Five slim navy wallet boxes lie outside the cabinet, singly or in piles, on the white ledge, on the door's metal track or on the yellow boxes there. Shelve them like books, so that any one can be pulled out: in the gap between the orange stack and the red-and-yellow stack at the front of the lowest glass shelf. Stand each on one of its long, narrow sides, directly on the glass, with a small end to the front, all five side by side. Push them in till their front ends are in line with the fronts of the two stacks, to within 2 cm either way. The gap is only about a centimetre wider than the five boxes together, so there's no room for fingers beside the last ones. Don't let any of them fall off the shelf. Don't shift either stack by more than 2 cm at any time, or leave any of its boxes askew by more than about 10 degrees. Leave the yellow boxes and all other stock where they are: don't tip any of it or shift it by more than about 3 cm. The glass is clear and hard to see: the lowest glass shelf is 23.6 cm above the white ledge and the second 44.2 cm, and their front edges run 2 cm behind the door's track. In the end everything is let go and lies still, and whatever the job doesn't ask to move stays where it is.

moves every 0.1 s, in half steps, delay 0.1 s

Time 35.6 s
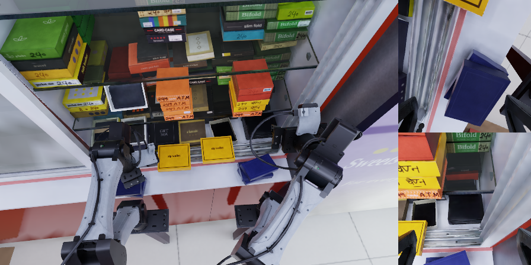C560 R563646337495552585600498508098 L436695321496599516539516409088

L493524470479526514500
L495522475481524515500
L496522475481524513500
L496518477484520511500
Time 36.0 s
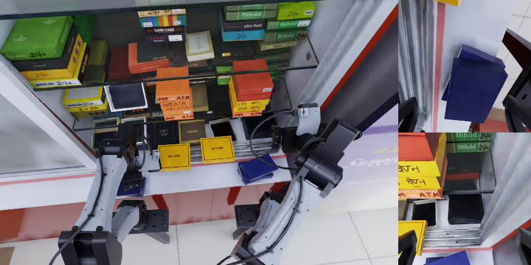C560 R563646337495552585600498508098 L436699319490599509525511404088

L496516477484518509500
L498516477482522511500
L500520478479524512500
L500516478482520511500
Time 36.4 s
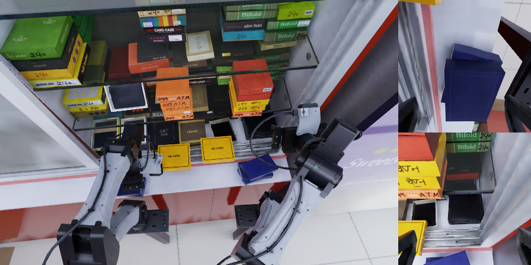C560 R563646337495552585600498508098 L436701317486599504515507401088

L498510479486514508500
L495504483491506504500
L495504483493504503500
L495504483493504503500
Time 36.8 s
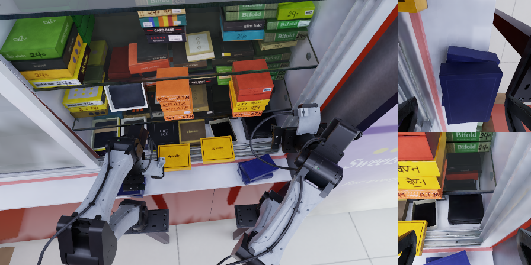C560 R563646337495552585600498508098 L437703317484599502509503400088

L497504483491502502500
L497502485494502501500
L499500486
L498500487
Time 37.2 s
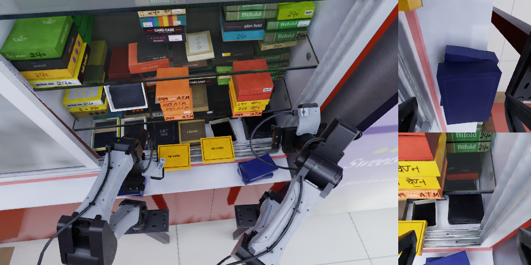C560 R563646337495552585600498508098 L437703316483599501508502400088

L500500490
L499500494
hold
hold
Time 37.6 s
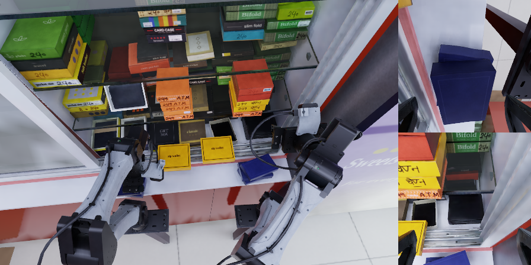C560 R563646337495552585600498508098 L436703315483599499508500400088

hold
hold
L496522509502500500506
L491544517506502499506
L491562517506500499500
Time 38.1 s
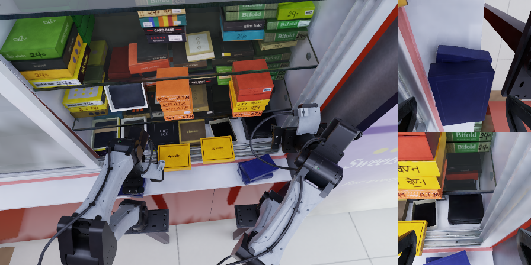C560 R563646337495552585600498508098 L436705314483599498507499400092

L492564519506498499500
L498548522506500499500
L498540512
L498528498496498499494
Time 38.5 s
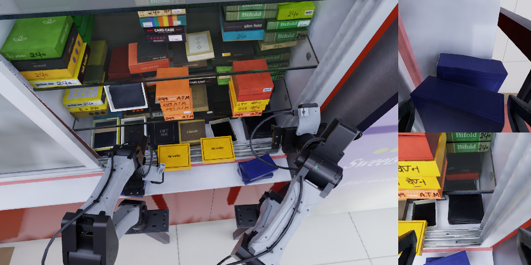C560 R563646337495552585600498508098 L435712316483599502507503400093

L498516489492498501494
L497510485490498500488
L497510483490498500488
L497508481490498500488
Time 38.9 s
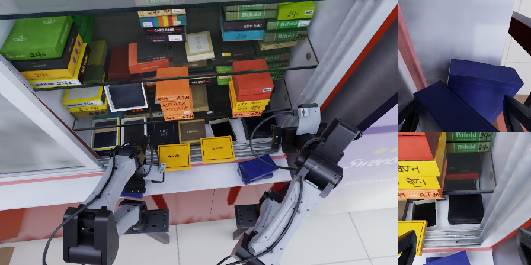C560 R563646337495552585600498508098 L435715318483598503506505400082

L497506483492496501488
L499506486492496501488
L498504489494498499488
L499482492496498499488
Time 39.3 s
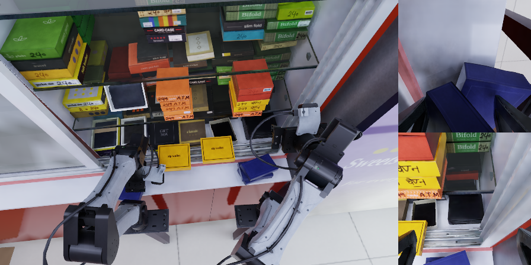C560 R563646337495552585600498508098 L435716316482598500507501400064

L501460496498498500488
L513444508509506496492
L522436524522514492500
L534434535535522486500
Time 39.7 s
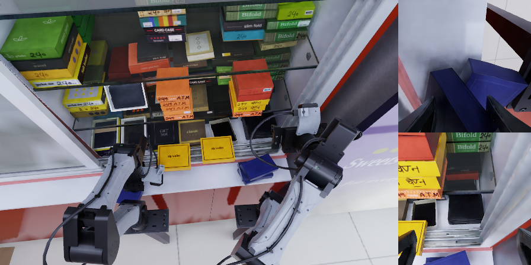C560 R563646337495552585600498508098 L435712313482598496507498400051

L543434541539528485500
L553432546544534482500
L558432549546536480500
L564434548547538478500
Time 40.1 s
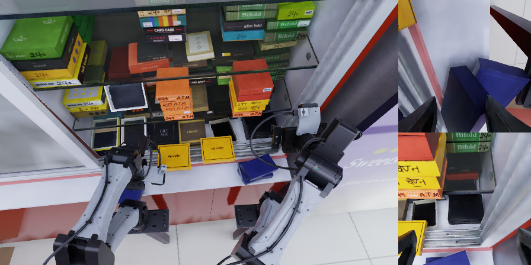C560 R563646337495552585600498508098 L439704316488599511497511401050

L570432550547540476500
L578432551546540472500
L584430552546542470500
L592428552549542466500
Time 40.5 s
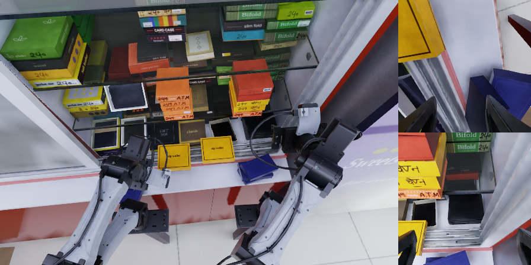C560 R563646337495552585600498508098 L447697318502595530479529407050

L598424551549544464500
L605420550550542460500
L609418549548542460500
L616416544547542456500
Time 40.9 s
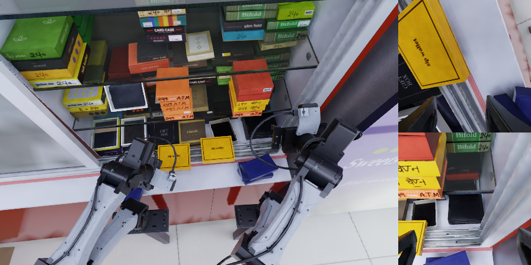C560 R563646337495552585600498508098 L458692320520589540466545417050

L619414538545542453500
L593424535538532460500
L592426529536532460500
L600426522534534459500
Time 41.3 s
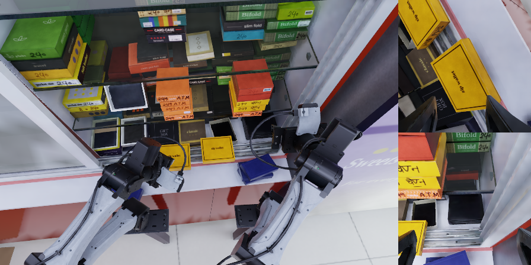C560 R563646337495552585600498508098 L471687322540580545460559430050

L588432520531530463500
L595424515532532459500
L599420514533532455500
L587426512530528461500
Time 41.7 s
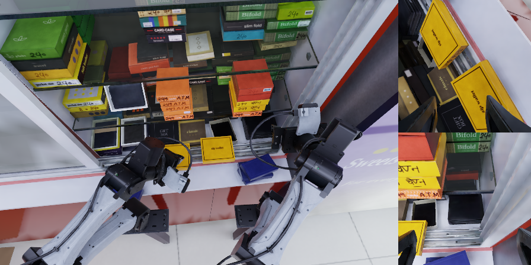C560 R563646337495552585600498508098 L480683323554572543458568440050

L596416509532532457500
L602406509533534451500
L611394506536538446500
L613384505539538442500
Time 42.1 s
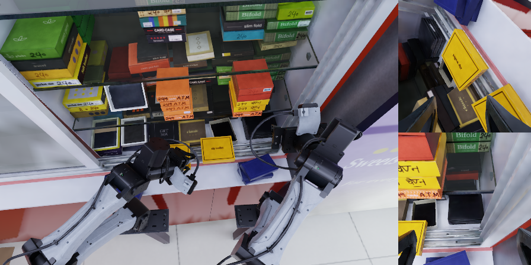C560 R563646337495552585600498508098 L491679322569561539460577451050

L609370506543536441500
L603362503546534439500
L593356505548532440500
L583354503550530440500
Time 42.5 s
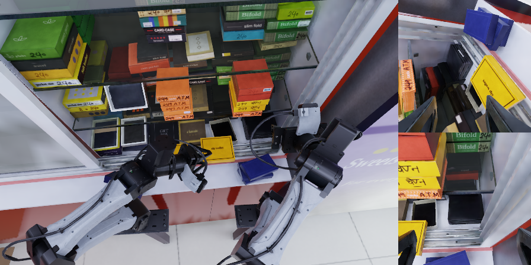C560 R563646337495552585600498508098 L502672322582546534466587464050

L573354501550528440500
L567356498552526440500
L554376496546522447500
L542392493541518457500
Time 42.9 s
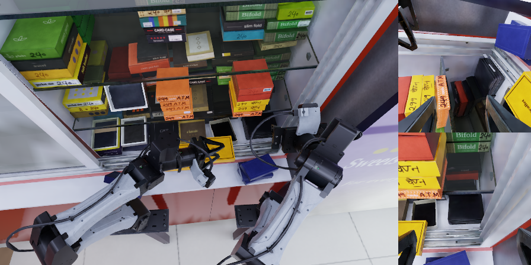C560 R563646337495552585600498508098 L514661324593524528481596480050

L532404492535516462500
L528414489533514465500
L522424490528512471500
L517430487525510474500
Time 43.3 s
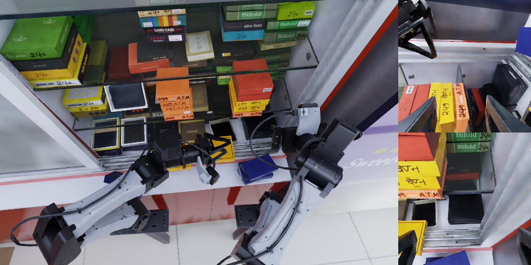C560 R563646337495552585600498508098 L518656325596514525489599489050

L510432488523508476500
L508436487520508477500
L508440487518506479500
L508444489518506481500
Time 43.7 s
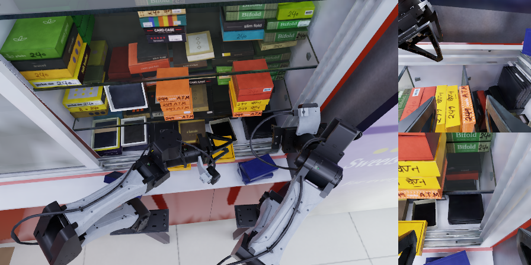C560 R563646337495552585600498508098 L519654325597510524492599492050

L506448491515504482500
L503456496513502486500
L502464498510502488500
L500472500508500491500
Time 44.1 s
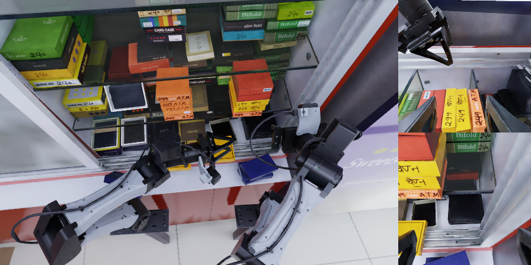C560 R563646337495552585600498508098 L520651324597505522496600496050

L500480500505500495500
L500488500
L500492500
L500492500
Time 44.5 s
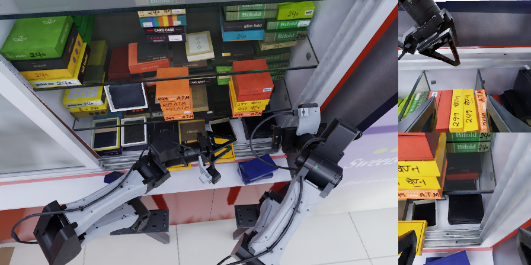C560 R563646337495552585600498508098 L520649323598501522499600499050

L500494502
hold
hold
hold
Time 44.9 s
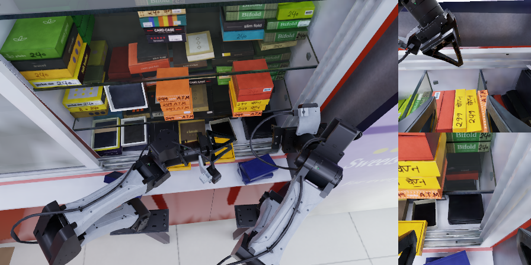C560 R563646337495552585600498508098 L520647323598500522500600500050

hold
hold
L500504502
hold
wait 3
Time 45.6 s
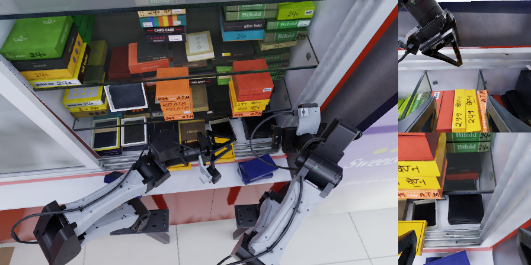C560 R563646337495552585600498508098 L520648323598501522499600499050

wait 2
L487520506490494510500
L474540511480488523500
L454550518470480531500
L438552525467472535500
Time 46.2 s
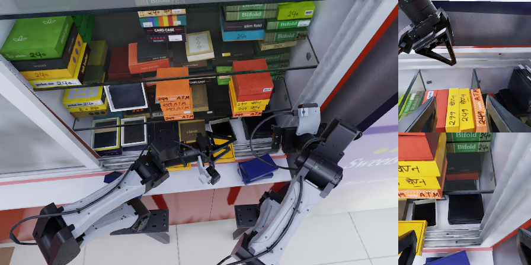C560 R563646337495552585600498508098 L518650323597507523494600495050

L426558527465468536540
L422566524463466536540
L417572519463464538529
L414572515463464538509
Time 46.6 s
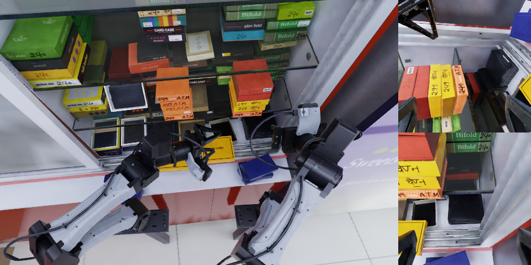C560 R563646337495552585600498508098 L508654328590524536482596480091

L408570512463462536505
L403566509463462534500
L400566502463462534500
L401562496465462534500
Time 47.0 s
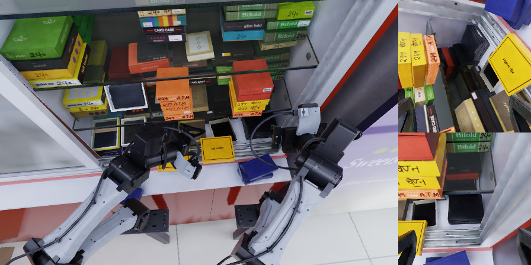C560 R563646337495552585600498508098 L496660330579541546473590465097

L430550491473474526500
L429548489473474526500
L421548489473470526500
L436536492480476521500
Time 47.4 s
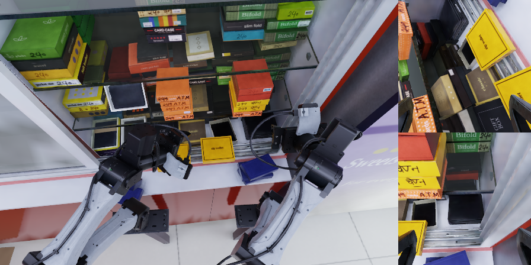C560 R563646337495552585600498508098 L482666330562558552469580448097

L432536485480476523500
L424538482477474526500
L408538481472466529500
L403540476470464531500
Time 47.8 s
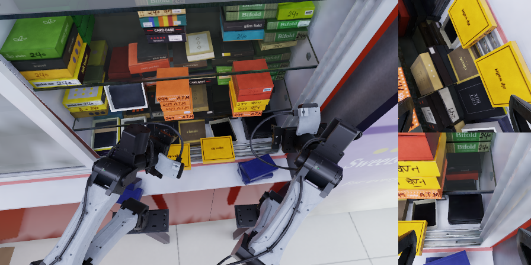C560 R563646337495552585600498508098 L472669330548569555470571437097

L404542470468466531500
L405544466466466532500
L409542463464468532500
L412538459462470530500
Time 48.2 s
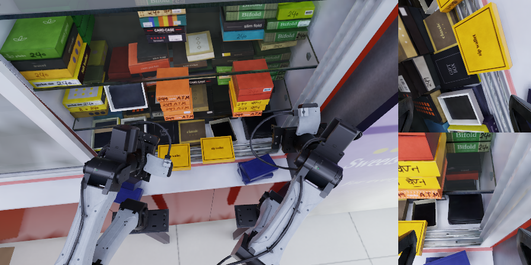C560 R563646337495552585600498508098 L457672327526580554475559423097

L417534456462470530500
L421530455462472528500
L446524462470482519500
L452520465470484517500
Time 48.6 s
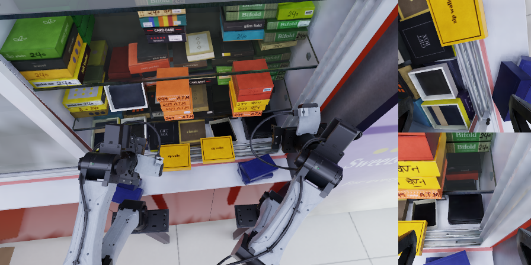C560 R563646337495552585600498508098 L445675323507590544482545412097

L457518466471486513500
L459516468473486513500
L469516472476490510500
L476514473478492508500
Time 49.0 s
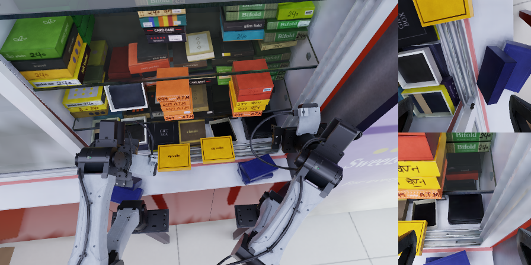C560 R563646337495552585600498508098 L438676321497594535488535407097

L478512476480492507500
L478512478481490505500
L477512480481490505500
L479512480481490505500
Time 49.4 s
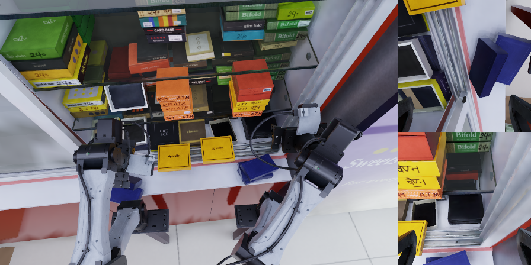C560 R563646337495552585600498508098 L435677319493595530491529405097

L481512480481492505500
L485510481483494503500
L491510482486496501500
L495508483490498500500
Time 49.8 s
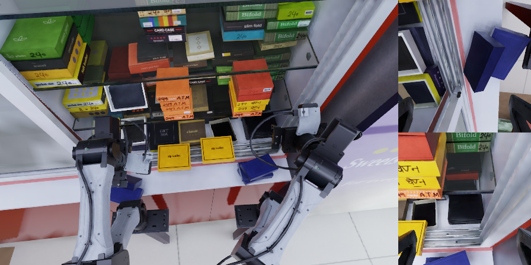C560 R563646337495552585600498508098 L432677319489596525494525403097

L499510484490500500500
L499508484490500498500
L499510484490500498500
L500508488492498499500
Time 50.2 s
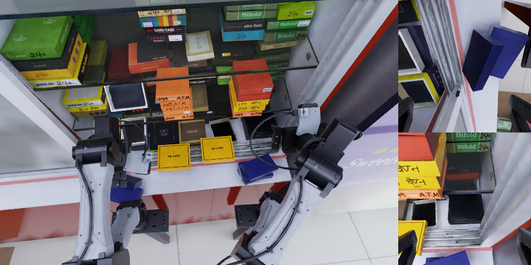C560 R563646337495552585600498508098 L432677318489596524495524403097

L501508492494500499500
L503506494
L503506496
L502504498
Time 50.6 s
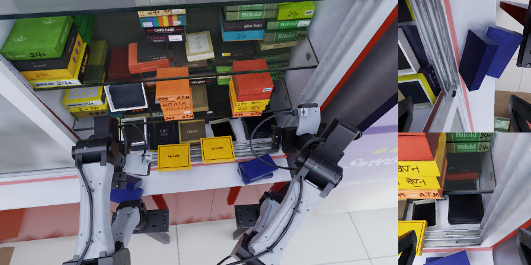C560 R563646337495552585600498508098 L432677317489597522495521402097

L500504498
L500504498
hold
hold
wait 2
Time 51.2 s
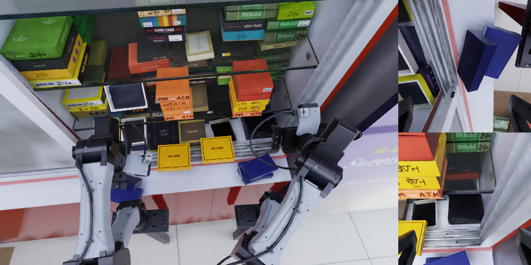C560 R563646337495552585600498508098 L432678317489597521495520402097

hold
L498506500501486496494
L494510497501474492494
L489516492500460490488
L487516492502452488488
L487516492504448489488
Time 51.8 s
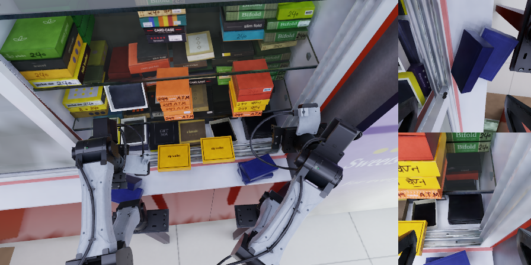C560 R563646337495552585600498508098 L431680315489598518504519402088

L487514494504446489488
L487514494504446491488
L487516494504444491488
L487516492506444491488
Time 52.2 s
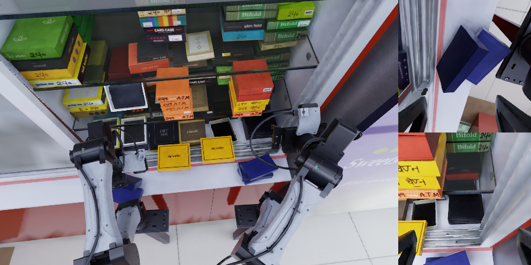C560 R563646337495552585600498508098 L428683312490599512532515406067

L485516491506444491488
L485516491506444491488
L485516493505444493488
L487516494505444493488
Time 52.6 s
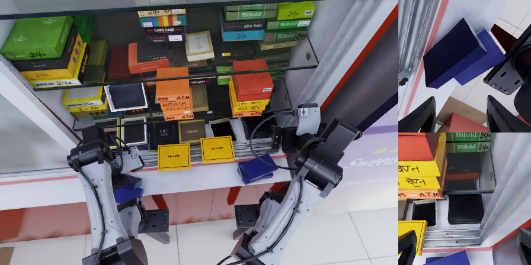C560 R563646337495552585600498508098 L426687309491599509557512418050

L487516494505444493488
L485516491505444495488
L485518491505444495488
L485516491505444495488
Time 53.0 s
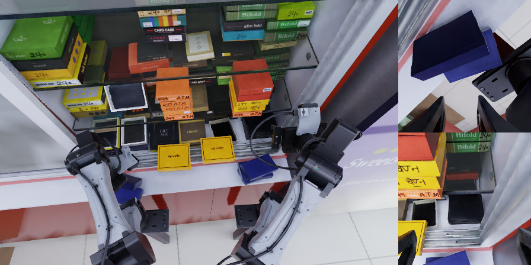C560 R563646337495552585600498508098 L423690307492600505577509437032

L485516493505444495488
L485516493505444497488
L487518494505444497488
L487516494507444497491
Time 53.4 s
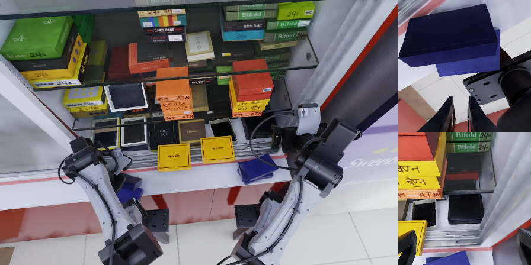C560 R563646337495552585600498508098 L422693304494600503591507459014

L485516495507442497493
L485516495506442499495
L485516495504444499500
L485516495504444499500
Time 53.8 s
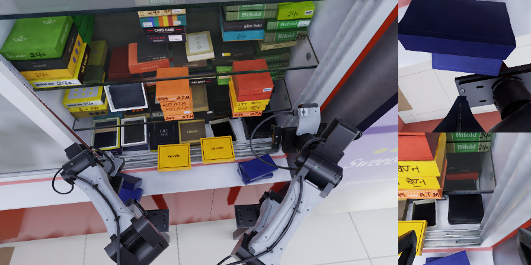C560 R563646337495552585600498508098 L420697301496600501599504486000

L484516497504442499500
L484516497506442499500
L484516497506442499500
L482516499504442499500
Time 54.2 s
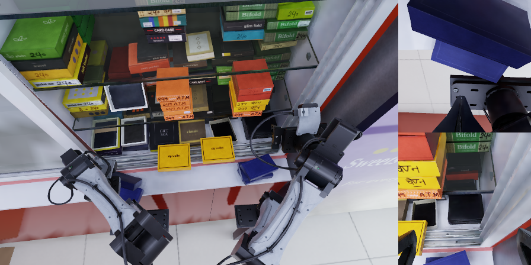C560 R563646337495552585600498508098 L419699299497600500599503513000

L482516499505442497500
L482518499505440497500
L480518498505440497500
L482516501504440499500
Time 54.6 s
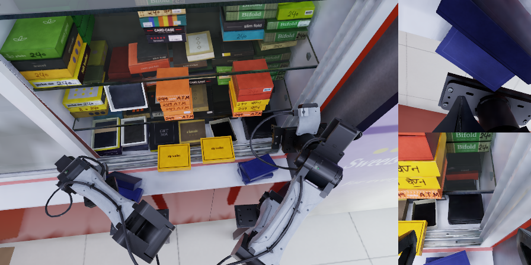C560 R563646337495552585600498508098 L417702297500600500592500540000

L482516501506440499500
L482516501506440499500
L482516499504440499500
L482516501505440497500
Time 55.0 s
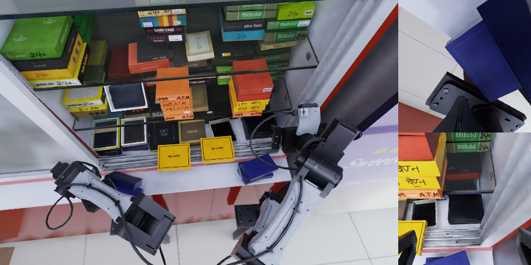C560 R563646337495552585600498508098 L415705296502600501576498564000

L482518499505440497500
L482518499505442497500
L484516499504446499500
L486512501504458499500
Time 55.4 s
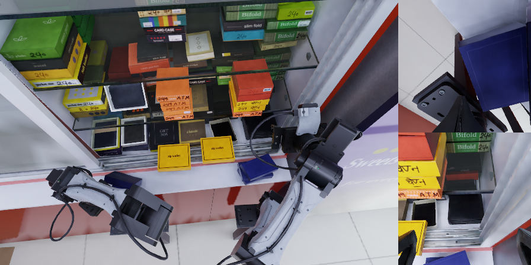C560 R563646337495552585600498508098 L414708295506600502555494583000

L487512502504460499500
L488514500503460496500
L490514498501464496500
L490508500502474500500
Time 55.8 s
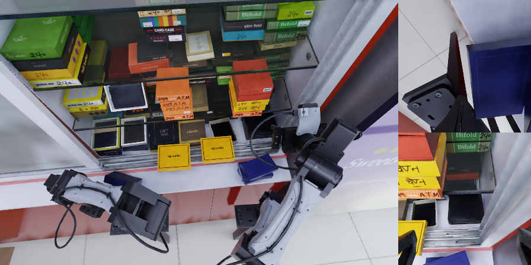C560 R563646337495552585600498508098 L414711294508600505539493592000

L491504502502484502500
L491500502502490502500
L494500501502492502500
L494498501502494502500
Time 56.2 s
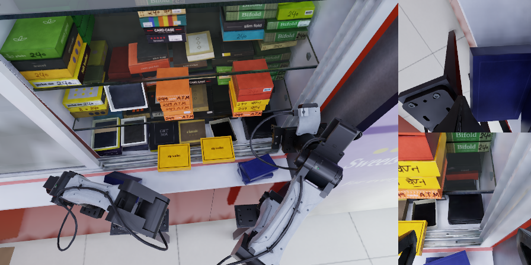C560 R563646337495552585600498508098 L413711294509599505532492594000

L494498501502494502500
L494500501
L496500501
hold
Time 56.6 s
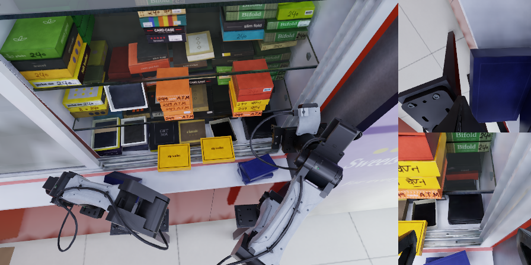C560 R563646337495552585600498508098 L413711295508599506530492595000

hold
hold
hold
L498516500500502502500
L496534501499502504500
